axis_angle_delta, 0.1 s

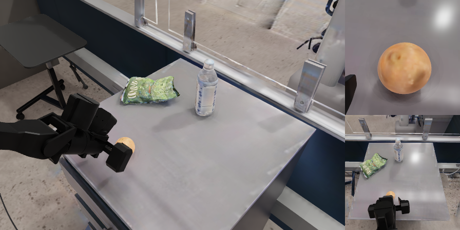R 426 50 72, 69 9 -72, 12 -99 -1, 86. Camera 182 -400 649, 52 50 -69, 70 -72 0

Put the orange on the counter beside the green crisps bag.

position: 0.7 0.3 -0.9; rotation: -0.24 -0.81 -0.54 0.3
